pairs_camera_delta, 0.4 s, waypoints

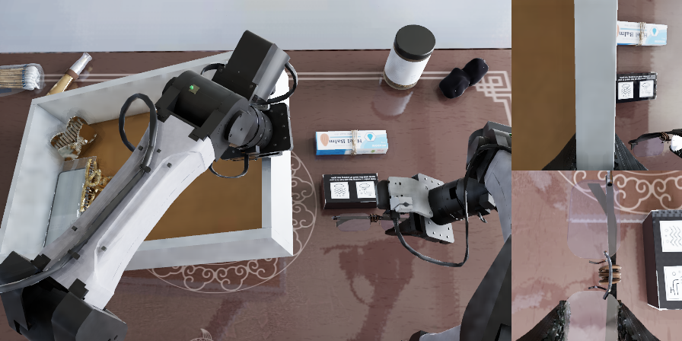R 229 88 788, -55 35 76, 2 -90 43, 31. L 25 -45 717, 33 9 94, 94 -13 -32, 14. Camera 860, -2 -42 -91

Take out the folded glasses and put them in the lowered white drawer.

R: grip=-4 | L: position x=+20 y=+17 z=+69 rotation rx=+0.6 ry=-10.9 rz=-0.1 grip=-14
